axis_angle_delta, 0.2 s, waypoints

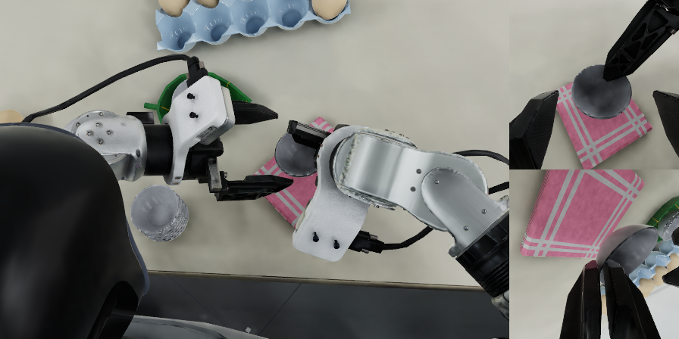R 265 -71 70, 40 42 -81, 14 85 51, 4. L 258 -24 100, 26 -82 -51, -95 -32 3, 72. Camera -17 -195 727, 36 27 -89, 12 -96 -24

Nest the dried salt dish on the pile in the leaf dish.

right position: -0.1 0.1 1.1; rotation: 0.18 0.88 -0.43 0.6; gripper: 0.0
left position: 0.9 -2.0 -1.5; rotation: 0.33 -0.93 0.17 1.2; gripper: 7.2
